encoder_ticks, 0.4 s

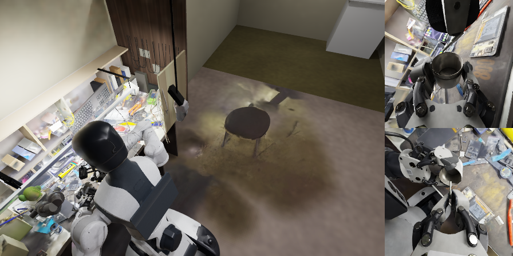R joints -10 -52 18 -138 -22 45 75, 301 18 118, 40 50 -77, 78 -63 0, 4. L joints -75 50 111 -132 115 -7 2, 341 63 79, 70 -71 -6, -51 -43 -74, 59. Camera -526 269 1293, 33 -59 -74, -87 -49 0
1937,1452,2250,480,1803,2557,2897,4,1199,2621,3312,544,3352,1966,2067,59

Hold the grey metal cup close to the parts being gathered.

1932,1427,2236,484,1785,2564,2878,0,1199,2621,3312,544,3352,1966,2067,48
